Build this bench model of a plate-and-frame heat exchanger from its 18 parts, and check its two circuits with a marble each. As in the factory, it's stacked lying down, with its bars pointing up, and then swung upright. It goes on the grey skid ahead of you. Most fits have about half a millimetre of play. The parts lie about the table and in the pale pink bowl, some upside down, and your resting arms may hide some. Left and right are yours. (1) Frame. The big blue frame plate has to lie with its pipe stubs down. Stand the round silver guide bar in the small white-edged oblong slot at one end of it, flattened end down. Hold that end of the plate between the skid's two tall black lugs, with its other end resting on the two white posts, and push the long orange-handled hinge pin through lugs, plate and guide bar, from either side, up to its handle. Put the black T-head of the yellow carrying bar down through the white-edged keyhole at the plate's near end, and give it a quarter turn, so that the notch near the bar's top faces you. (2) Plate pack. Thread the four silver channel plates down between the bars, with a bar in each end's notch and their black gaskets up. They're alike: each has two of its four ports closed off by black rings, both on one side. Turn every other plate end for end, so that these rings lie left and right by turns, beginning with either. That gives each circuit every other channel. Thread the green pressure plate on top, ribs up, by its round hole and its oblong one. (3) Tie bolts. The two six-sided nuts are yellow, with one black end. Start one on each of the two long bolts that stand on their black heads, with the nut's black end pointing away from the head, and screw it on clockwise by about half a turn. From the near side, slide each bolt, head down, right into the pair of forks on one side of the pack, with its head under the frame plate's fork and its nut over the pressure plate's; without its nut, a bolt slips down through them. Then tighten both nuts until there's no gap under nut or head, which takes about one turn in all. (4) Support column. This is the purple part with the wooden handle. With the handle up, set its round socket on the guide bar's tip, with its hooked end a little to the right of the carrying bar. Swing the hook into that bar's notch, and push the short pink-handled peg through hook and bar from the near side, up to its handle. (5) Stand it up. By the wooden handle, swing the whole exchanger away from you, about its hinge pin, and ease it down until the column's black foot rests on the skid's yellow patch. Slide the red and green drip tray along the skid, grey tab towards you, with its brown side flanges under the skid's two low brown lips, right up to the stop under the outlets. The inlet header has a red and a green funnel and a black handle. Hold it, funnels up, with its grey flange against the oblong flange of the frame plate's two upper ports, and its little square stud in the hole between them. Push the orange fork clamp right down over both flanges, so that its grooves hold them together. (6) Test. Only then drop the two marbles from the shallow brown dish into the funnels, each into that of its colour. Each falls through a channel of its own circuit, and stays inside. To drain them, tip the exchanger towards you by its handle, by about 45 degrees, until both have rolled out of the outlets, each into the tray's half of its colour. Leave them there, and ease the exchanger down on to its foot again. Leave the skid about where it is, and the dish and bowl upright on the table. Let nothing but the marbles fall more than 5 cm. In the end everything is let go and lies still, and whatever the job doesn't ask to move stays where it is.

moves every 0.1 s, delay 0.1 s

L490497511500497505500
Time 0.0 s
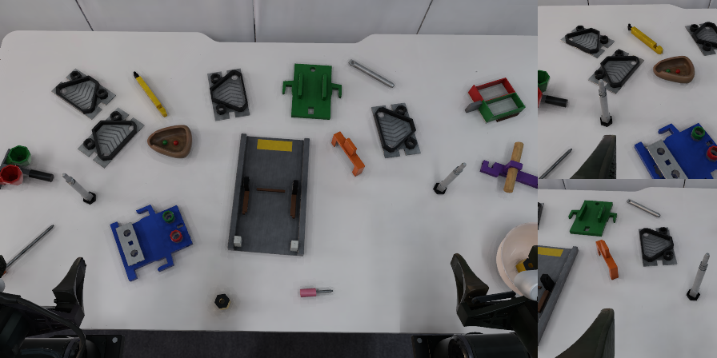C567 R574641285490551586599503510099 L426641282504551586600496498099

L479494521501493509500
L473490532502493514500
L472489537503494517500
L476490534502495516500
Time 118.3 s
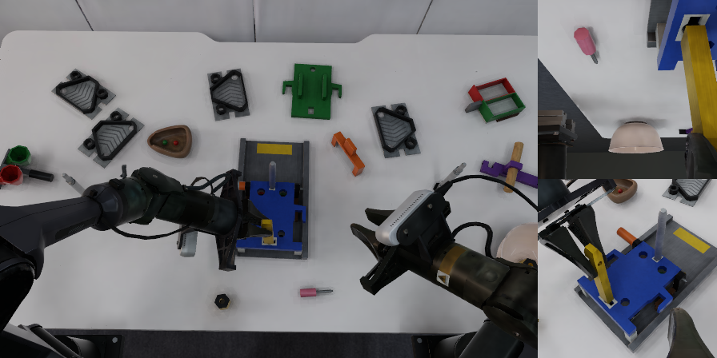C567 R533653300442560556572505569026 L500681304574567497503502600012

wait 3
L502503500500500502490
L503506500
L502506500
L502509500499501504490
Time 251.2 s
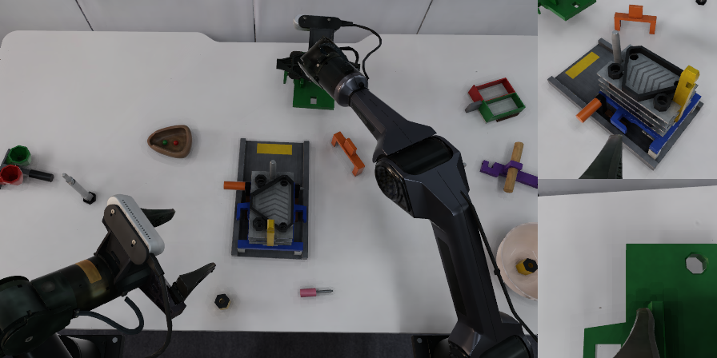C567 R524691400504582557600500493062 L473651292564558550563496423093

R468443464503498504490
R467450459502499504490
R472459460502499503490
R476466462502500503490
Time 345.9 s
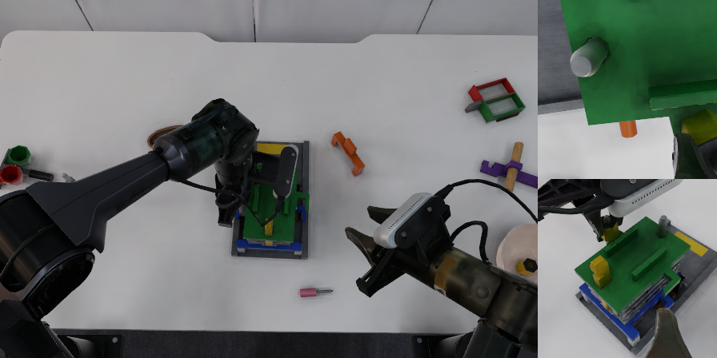C567 R532652299443559558574505567040 L488680321501600502466502406025

L499501497498560503500
L500501496498560503500
L500500496498541502500
L500500496498523502500
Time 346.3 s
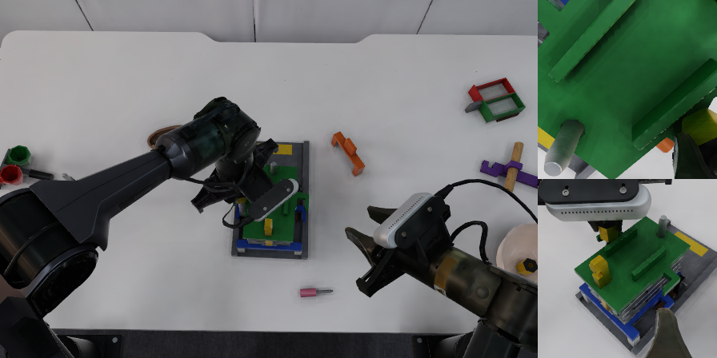C567 R532652299443559558574505567040 L488680321501600501417501444025

L500500496498508501500
L500500496498503501500
L500500496498502501500
L500500496498502501500
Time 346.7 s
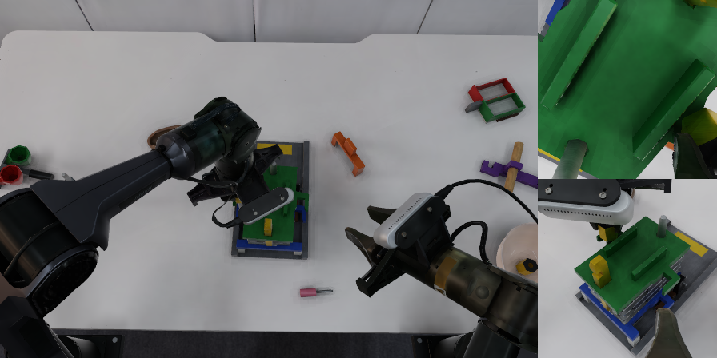C567 R532652299443559558574505567040 L488680321501600501415501448025

L501500496
L501500497
L501500497
L501500497
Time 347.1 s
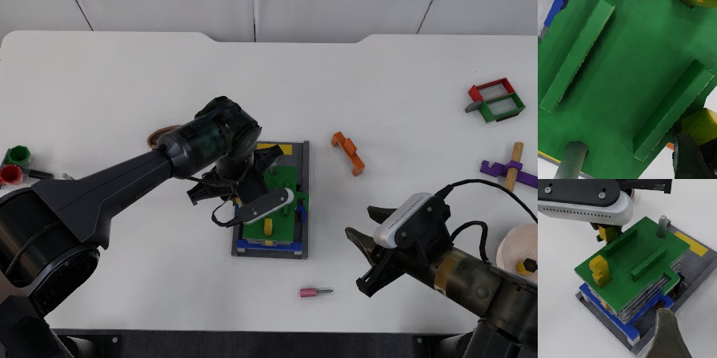C567 R532652299443559558574505567040 L488680321500600501414501449025

L501500497
L501500497
L501500498
hold
L500500498499500500514
L500500499499500500511
L500500498499500500506
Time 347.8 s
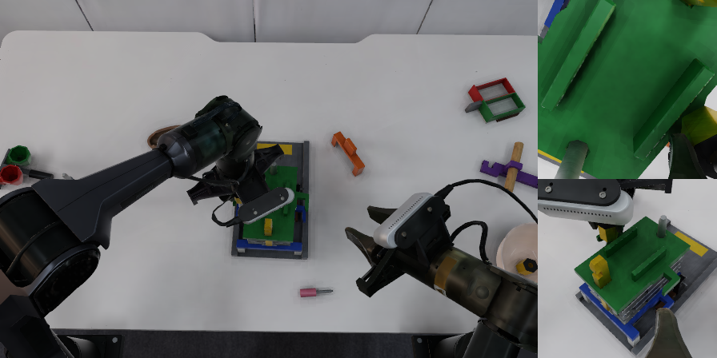C567 R532652299443559558574505567040 L488680322500600501414501449036

L499501498
L499502498
L499501499
L499501499
L499501499
L500501499
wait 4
R510505511499504495505 L500489497501500498500
R520510521498509490505 L501478495503500496500
R529514527497512487500 L501470494504499495500
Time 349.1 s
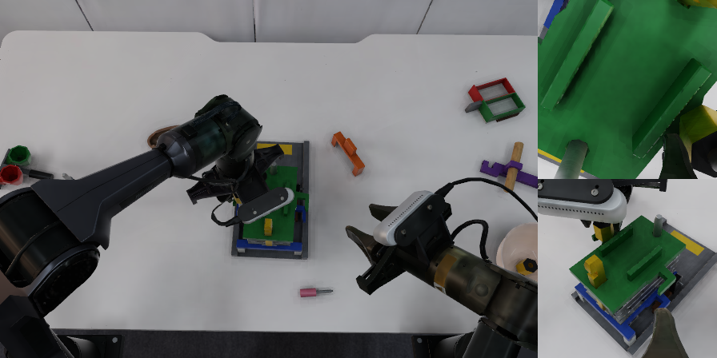C567 R535653302448561560577502564045 L488678321501600501414501450036

R533516527496513486500 L502467494505497494500
R528513521497510488500 L503473494504497495500
R529513518495510489500 L503474492504493494500
R533513518494510489500 L502472490505489492500
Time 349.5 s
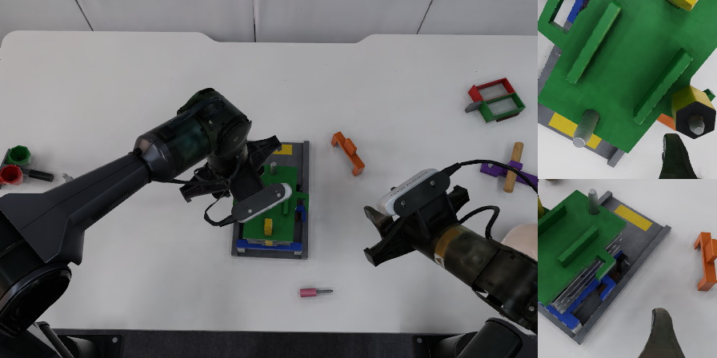C567 R544658310466570563584492553045 L488668320506600507415509448036

R532513516494510490500 L501473490505488492500
R533514513493509490500 L501477490505487491500
R536514512492510490500 L501481491505486490500
R535513511492509491500 L501484492504486490500
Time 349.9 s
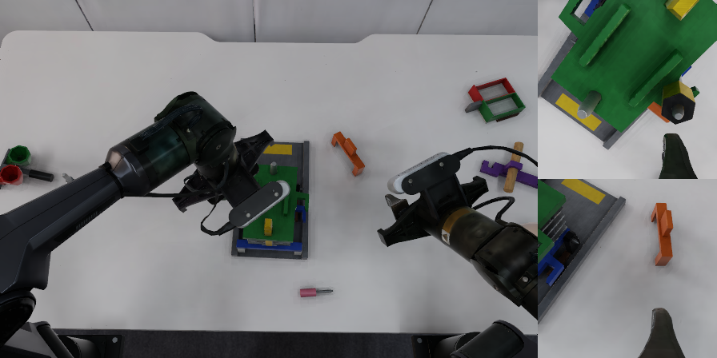C567 R556662316483577561589485544045 L487661316512599512424517437036

R537514509491509492500 L502485493504486489500
R539514507491510492500 L502485492503485489500
R538514505491509492500 L503486492503486489500
R539514501490509493500 L503487492503486488500
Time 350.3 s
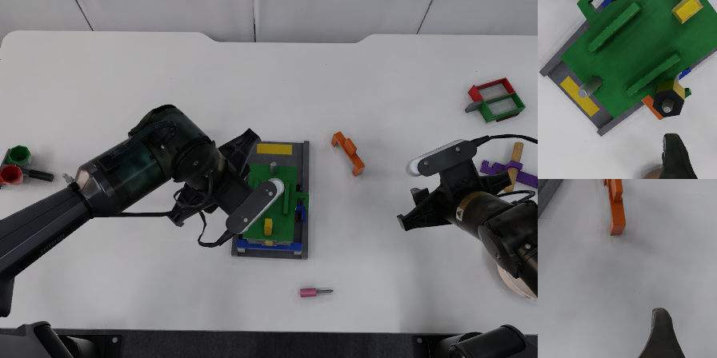C567 R568667319497584554592480535045 L485657314518597517436525427036

R541514499489509494500 L502489493503486488500
R541514498488510495500 L502489493502486488500
R540514495488510497500 L502490493502486488500
R540515492488510498500 L502490493502486488500
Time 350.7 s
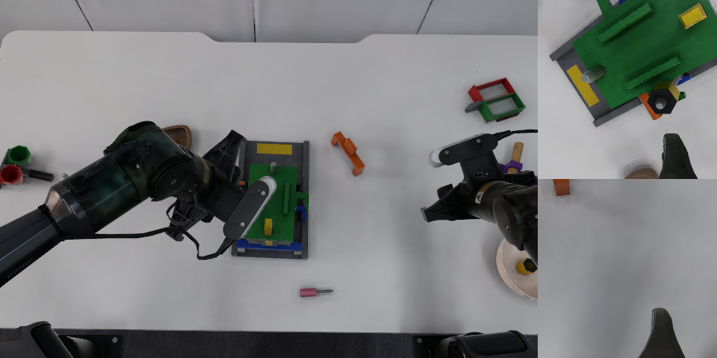C567 R582672319509590542593477528045 L484655311524595522451532419036

R541515490487509499500 L501490493501486488500
R526511492491506500500 L503492496501490491500
R526510489491506501500 L503492496501490490500
R529511486491507501500 L502493496501489489500
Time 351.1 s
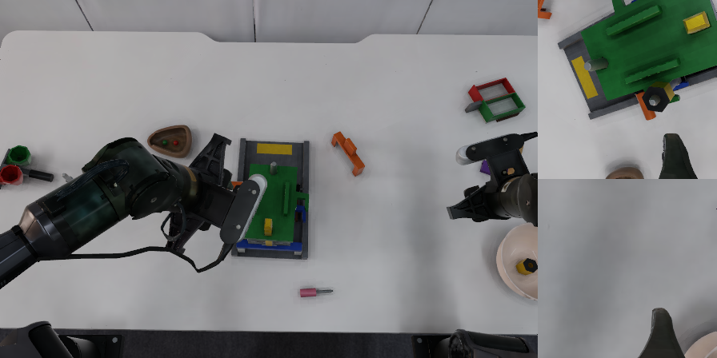C567 R593676317514594531595479522045 L483654309528592526464535414036

R536514483489509502500 L501492494501487488500
R525510487492506502500 L502493496501490490500
R524511485492506503500 L503493496501491490500
R527512481491507504500 L502493496501490489500
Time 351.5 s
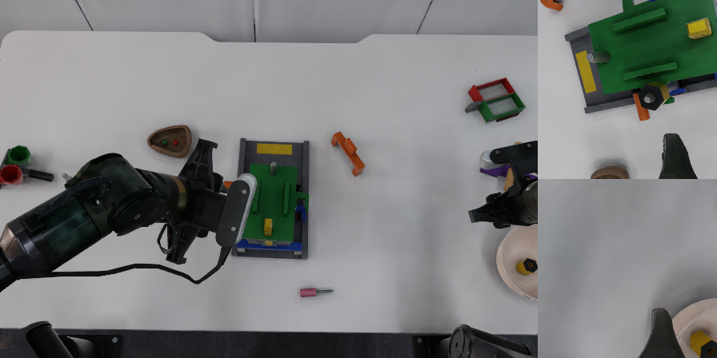C567 R604679312515597520597481516045 L482653307532590529477537410036

R532514477490509506500 L501492495500488488500
R522510482492506505500 L502492496501491490500
R520511480493506506500 L502493496500490489500
R521513476493507507500 L502493495500489488500
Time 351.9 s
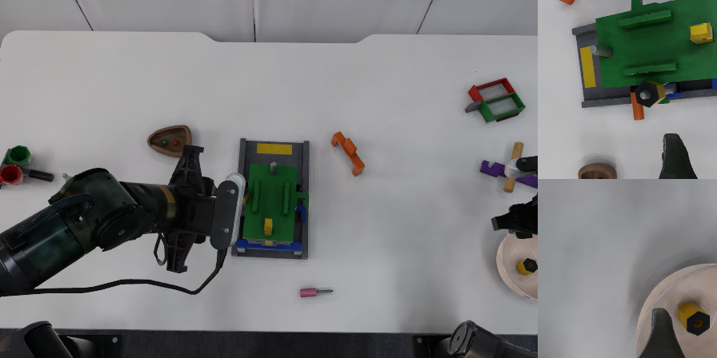C567 R613683306512599509599487509045 L480652305536587532489538408036

R525515471493509508500 L501493495500488487500
R524518470493509509500 L500493493499486484500
R523520471495508509500 L498493492499485483500
R515515480497506507500 L500493495499488486500
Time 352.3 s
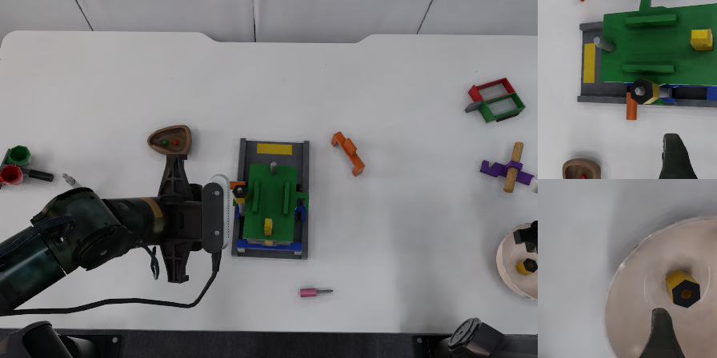C567 R622689297505600501600495500045 L478652302542583536508537407036

R507519489499503504500 L500493495498487485500
R502524497 L500494494498487484500
R500521499 L501494495499489486500
R498513499 L501494494498489484500
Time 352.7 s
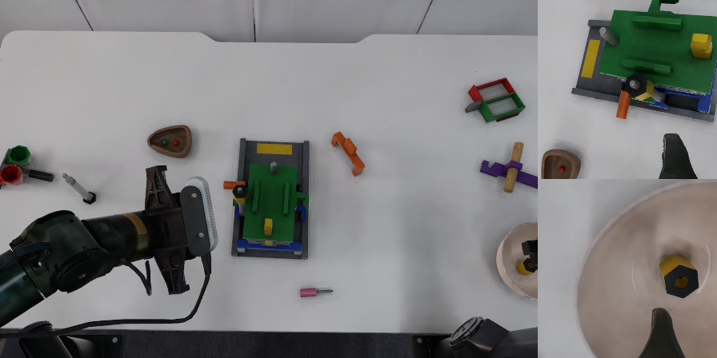C567 R625695295502600499600498498045 L477652299546579540524532408036

R497506498 L499493493497487482500
R497503498 L497494492496485480500
R496503498 L497494492495484479500
R496503497 L500494495497489484500
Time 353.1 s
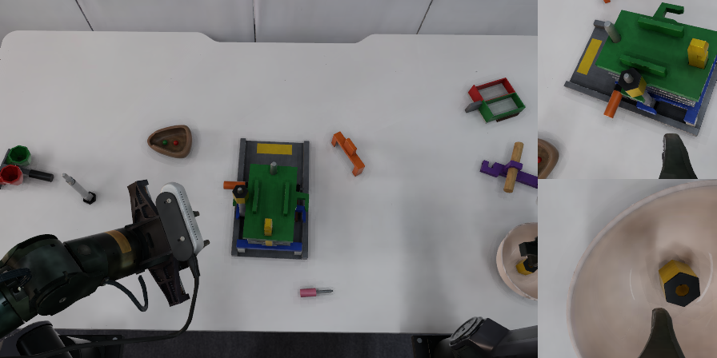C567 R625696295502600499600498498045 L474653296552573544542522412036

R497503498 L501494496498490485500
R498502499 L501493496498491485500
L499494496498491484500
L499494496498492485500
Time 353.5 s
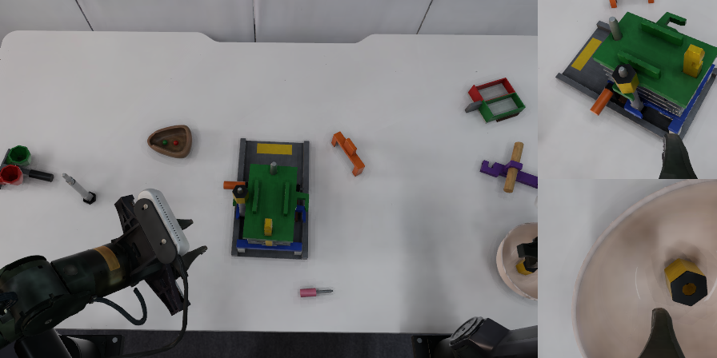C567 R624697294501600499600499497045 L473653294557568546554512417036

L499494496497492484500
L499493496496491484500
L500493498498493487500
L501492501500495491500
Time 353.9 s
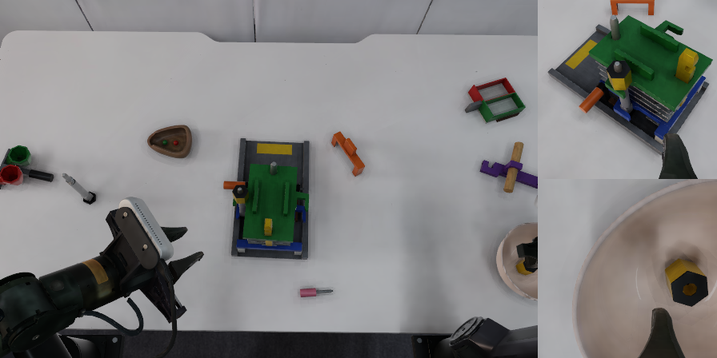C567 R624697294501600499600499497045 L472654291561563548562500421036

L503492502502498494500
L503492503503500496500
L503492502503500497500
L503492502503500497500
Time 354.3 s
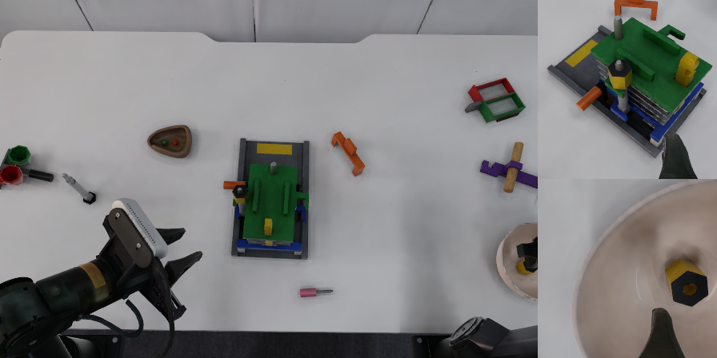C567 R624697294501600499600499497045 L472654291562561549563499422036

L502494502501499497500
L502496502
L501498501
hold
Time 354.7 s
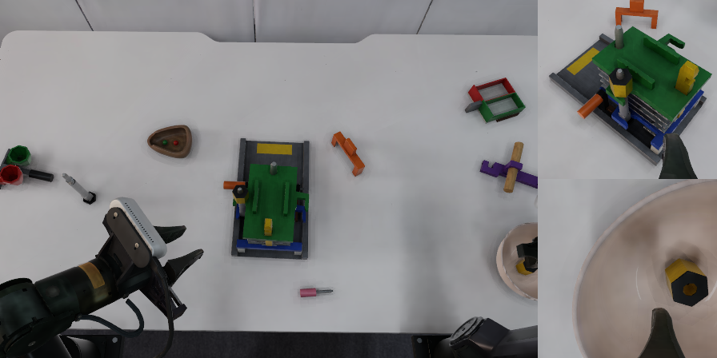C567 R624697294501600499600499497045 L472652292563559550563499422036

hold
hold
R501509500499492500500
R501518501498485500500
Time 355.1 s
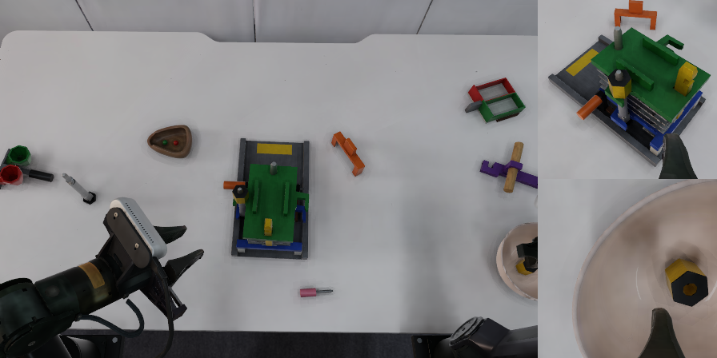C567 R624697294501600499600499499045 L472652292563559550563498422036

R501516501499485500500
R501515501499488499500
R501514501500491499500
R501514501500493499500
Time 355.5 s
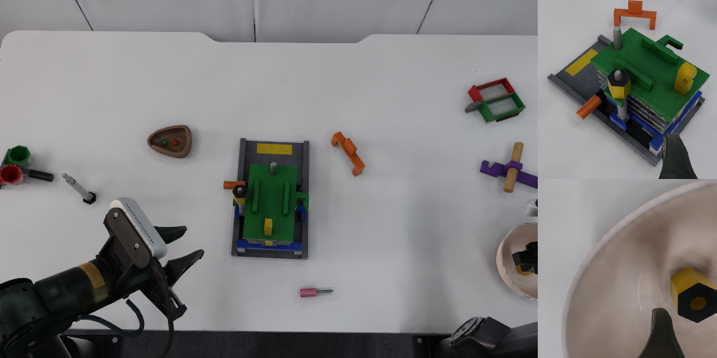C567 R624703294500600499599500511045 L473652292563559550563498422036

R501510500499494499500
R500508501499496500500
R500508501
R500508500
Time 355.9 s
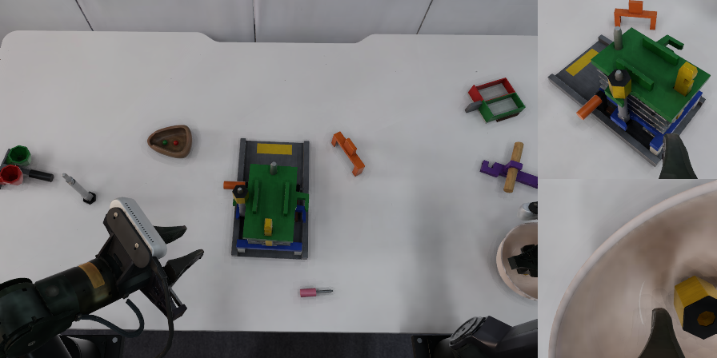C567 R624706294500600498599500515045 L472652292563559550563498422036

R500509501
R500509501
R500506501
R500503500
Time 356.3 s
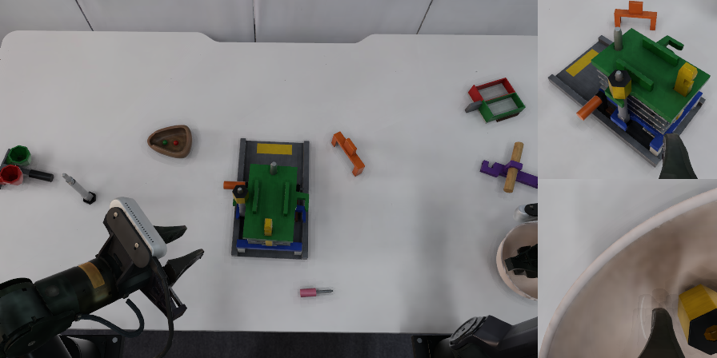C567 R624709294500600498599500515045 L473652292563559550563498422036

hold
hold
hold
R500500500500499499460
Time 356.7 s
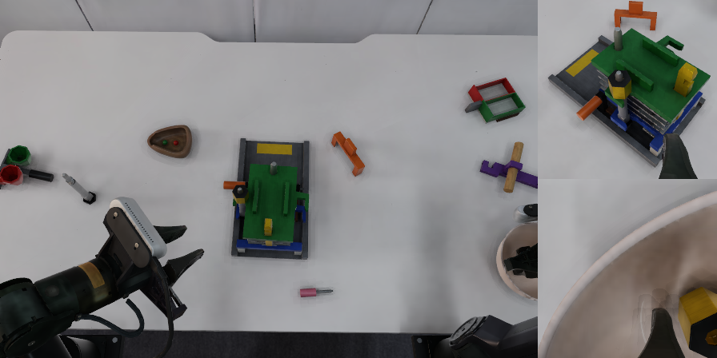C567 R624709294500600498599500515045 L473652292563559550563498422036

R500500500500499499460
R500500500500500500470
R500499500500500500476
R500499500500500500476
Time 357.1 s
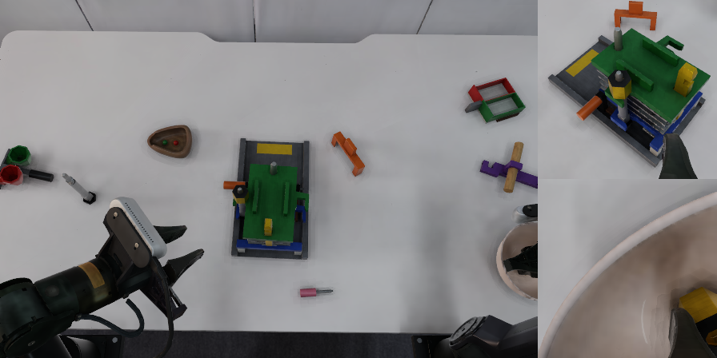C567 R624710294500600498599500516025 L473652292563559550563498422036

R500499500500500500476
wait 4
R500488499 L496509505502501508500
R499476498499501501490 L492517511503502516500
R499466498 L488524515504503522500
R500462500 L486530515503504526500
R502460501 L484531514502506527500
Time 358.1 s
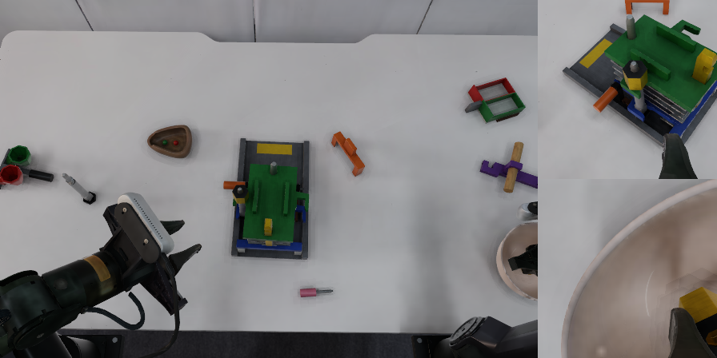C567 R623702294500600497599501516025 L470657295554567551560511421036

R502459502 L483530514502506527500
R497460510505502495490 L482528512501506525500
R492462519509504491490 L482526511500506524500
R492471520510504492490 L485520508500505519500
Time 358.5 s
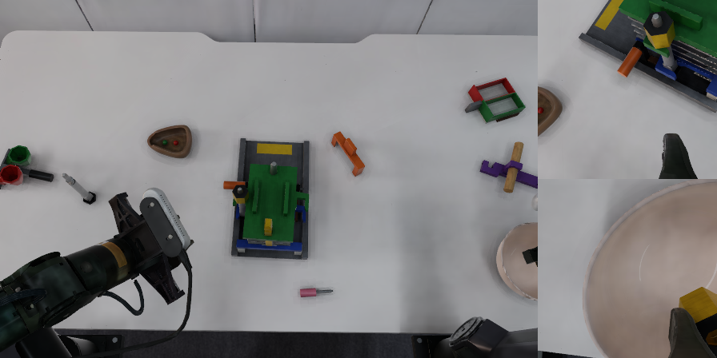C567 R623689297504600501599496516025 L465665300538578549551527418036

R487474521512506492490 L484519508500506520500
R482475522515507492490 L482521509499506521500
R485481518512506494490 L484517507499505517500
R485480520515507494490 L482518507499506519500
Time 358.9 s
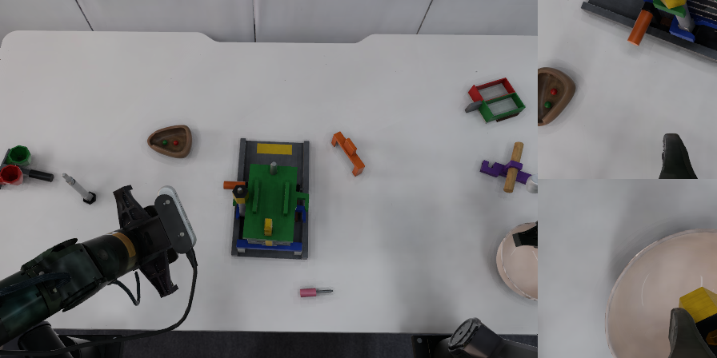C567 R617682303512598513599486510025 L461670302525585547539535415036

R482477522518507494490 L480519508498506521500
R477473525523508495490 L476520510498507524500
R475472525525508496490 L474521511497508526500
R473472523525507499490 L472520510496509527500
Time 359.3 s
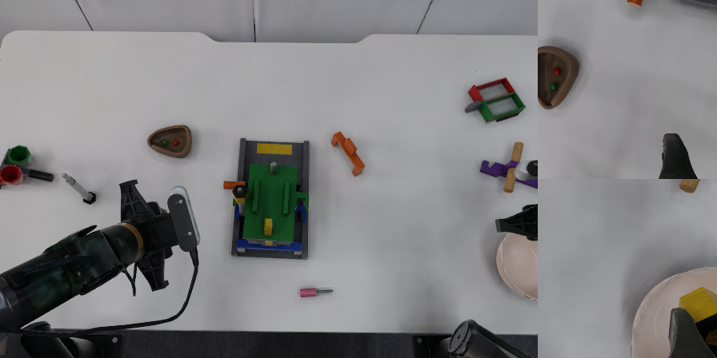C567 R609675309519593531598480500025 L456675305509590544525540412036

R472471521526506501490 L471519510496509527500
R472471518525506503490 L470517510495509526500
R472471516526505504490 L470516510495509526500
R472471513525504507490 L469515511495509526500
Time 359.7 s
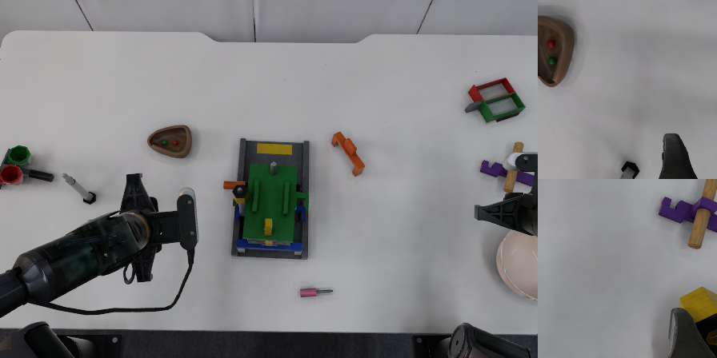C567 R599667314519583553598484490025 L448680309490591539506540409036

R472471511525503508490 L469514511494509526500
R471471509524502510490 L468513511494509526500
R470471507524503513490 L468512511493510526500
R482478505517502508490 L468511512493510526500
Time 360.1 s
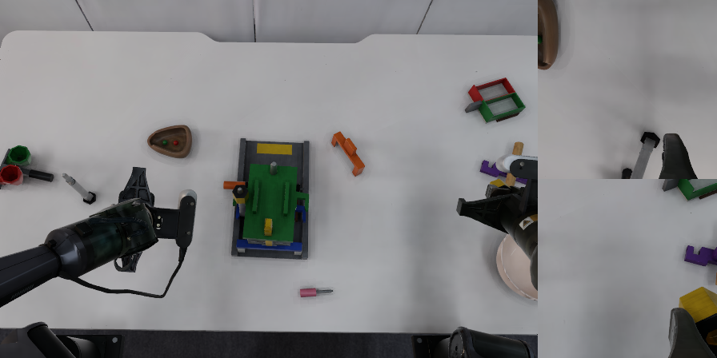C567 R589660316513569571599496486025 L441685313471589536486533407036

R492486504511502505490 L468510513493510526500
R499491504506501501490 L467510514493510525500
R500492504504500500490 L466510515492509525500
R500492504503500500490 L464511517492509525500
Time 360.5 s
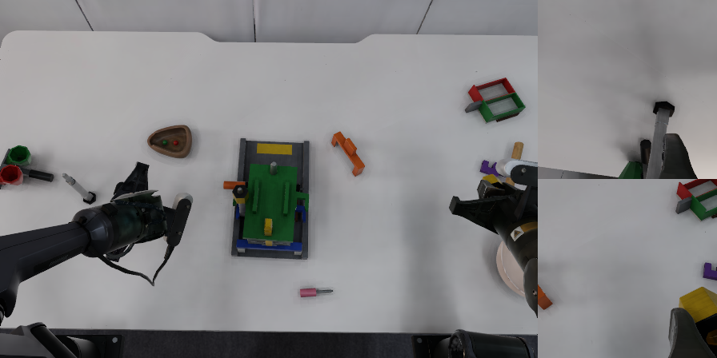C567 R587658316511565575599501484025 L432688318454582533471521407036

R500492504503500500490 L463512519492510526500
R500493503503500500490 L465514518493509522500
R500494503 L469514516495507517500
R500495502 L474512512497505512500
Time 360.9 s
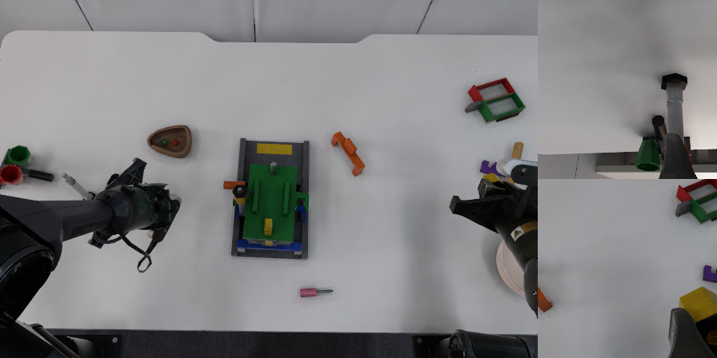C567 R587657317511564576599501484025 L422694323440574532459506409036

R500496501 L480510509498504509500
R501497501 L485509507499502506500
L488510505499501504500
L489509504499501503500
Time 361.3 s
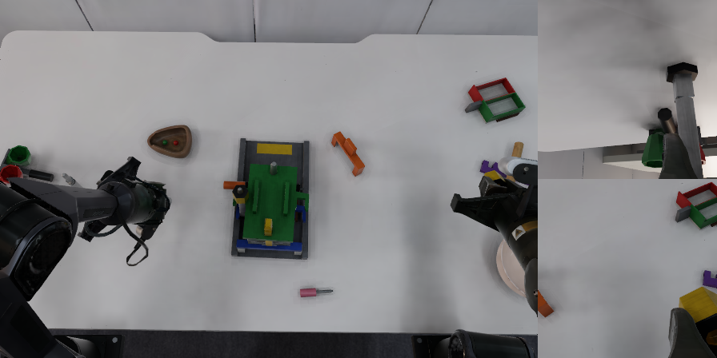C567 R587656317511563577599501485025 L417697326437570532457502410036

L490508503
L491507503
L492507502
L491507502
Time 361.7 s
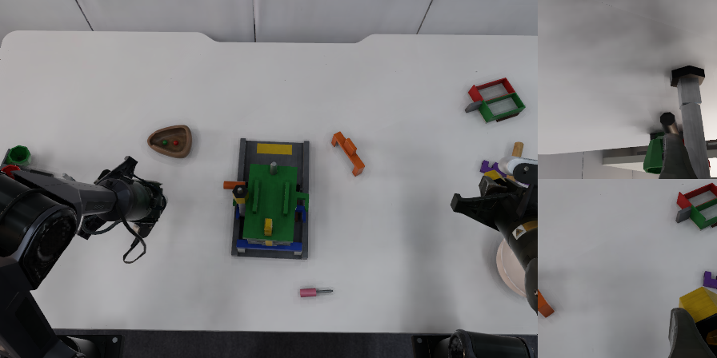C567 R587656317511563577599501485025 L415699328437570532457502410036

L493505501
L495504499
L497502498
L497502498
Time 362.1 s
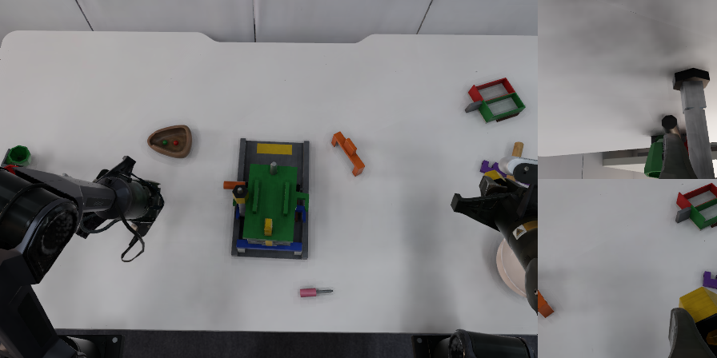C567 R587656317511563577599501485025 L414700328437570532457502410036

L497502498
L497502498
L497501498
L497500498
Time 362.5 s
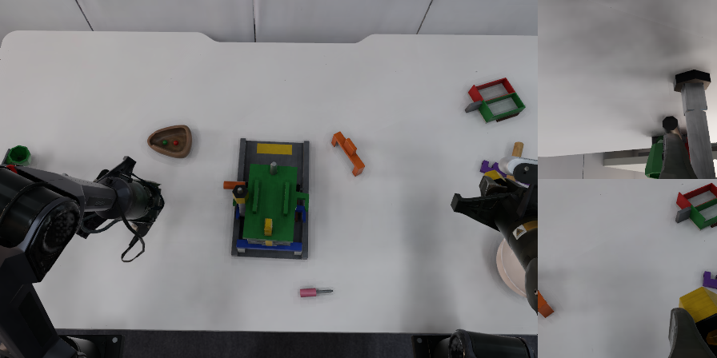C567 R587656317511563577599501485025 L414700328437570533456502410036

L497500498
L498500498
L498500498
L498499498
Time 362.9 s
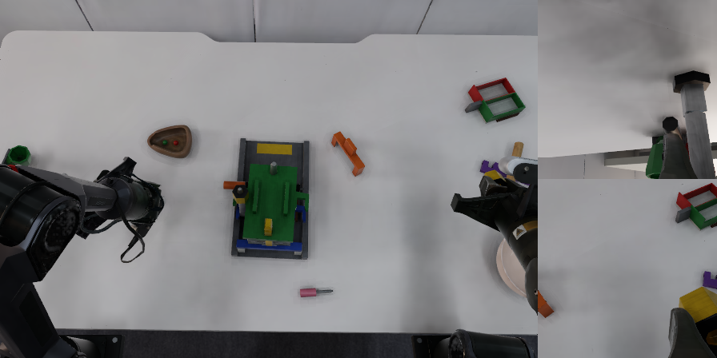C567 R587656317511563577599501485025 L414700328436570533456501410036

L499499499
hold
hold
hold
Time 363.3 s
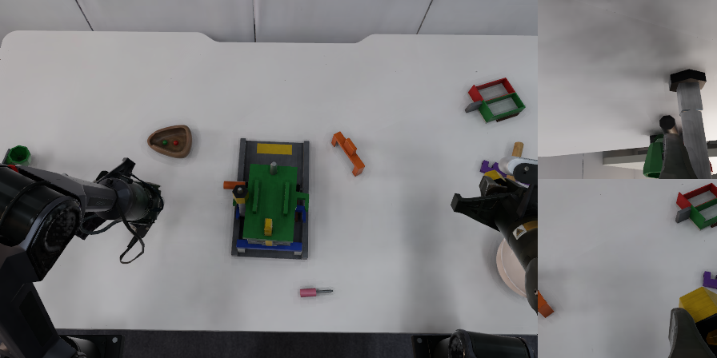C567 R587656317511563577599501485025 L414700328436569532456501410036

L494506503
L490511506
L490512506
L492512506
L494511507
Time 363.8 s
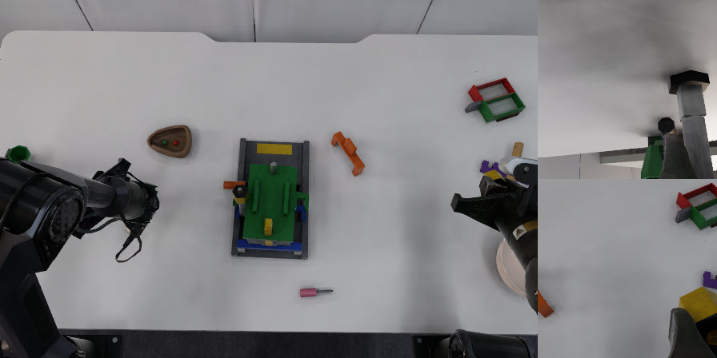C567 R587656317511563577599501485025 L410703329434568532456500410036

L495511506
L498508505
L499507505
L499507506
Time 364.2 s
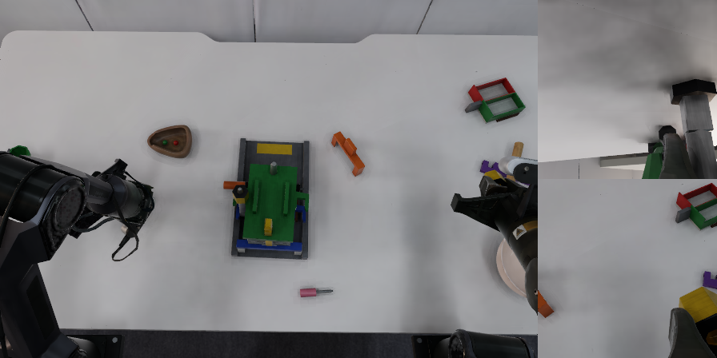C567 R587656317511563577599501485025 L408705329434569532456499410036

L498508506
L497509507
L499507507
L501505506
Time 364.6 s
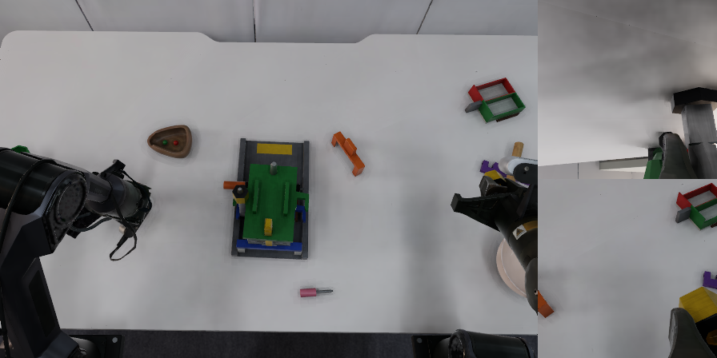C567 R587656317511563577599501485025 L406707330434569531456499410036

L502503505
L503502504
L503502504
L503502504
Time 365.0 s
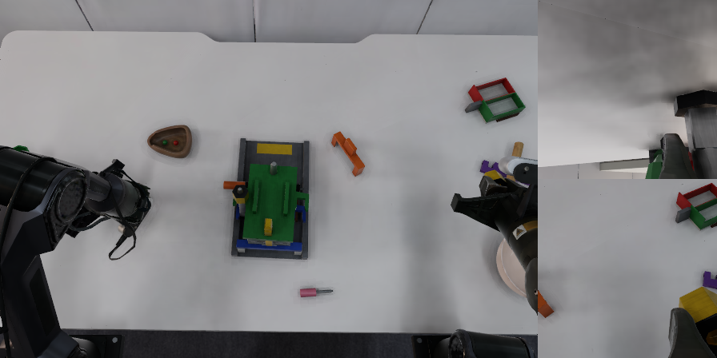C567 R587656317511563577599501485025 L406708330435569532456499410036

L503502503
L501501502
hold
hold
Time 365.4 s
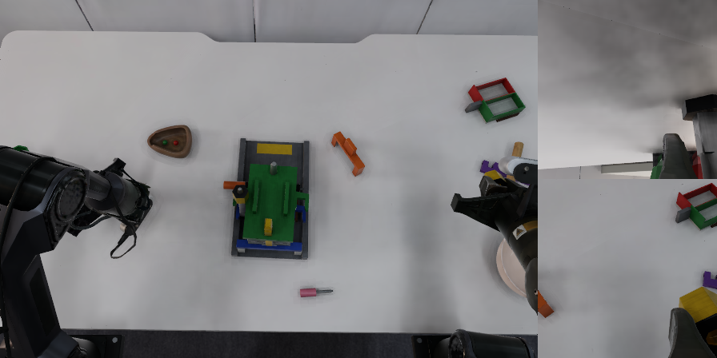C567 R587656317511563577599501485025 L406708331436570532456501410036

L500500500500500500464
L500500500500500500464
L500500500500500500479
L500500500500500500488
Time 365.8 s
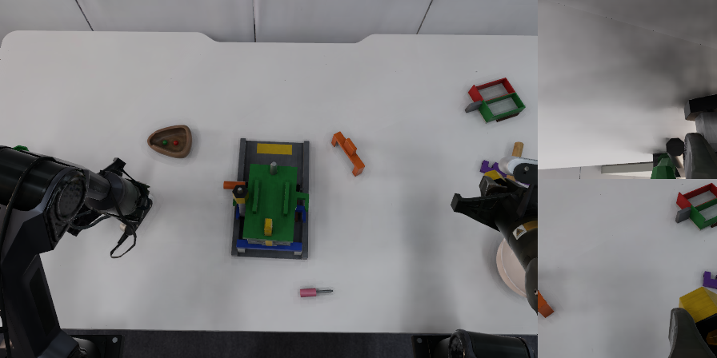C567 R587656317511563577599501485025 L406708331436570532456501410014

L500500500500500500488
L500500500500500500488
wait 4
L500488499
L500475499
L506461505501503500490
L512453509502504500490
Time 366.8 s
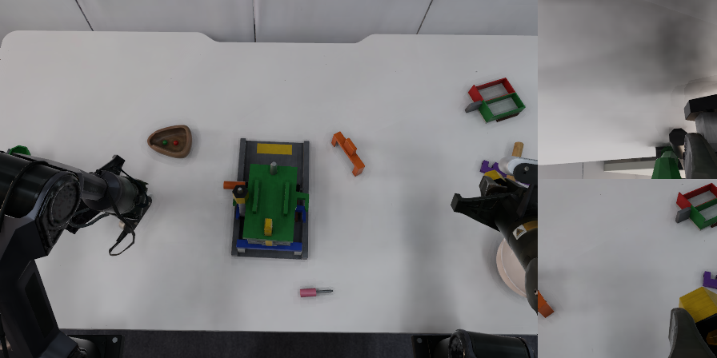C567 R587656317511563577599501485025 L407703332437570533455502411014

L524451519504508500490
L535450528505510501490
L538458528505511501490
L537466524504510501490
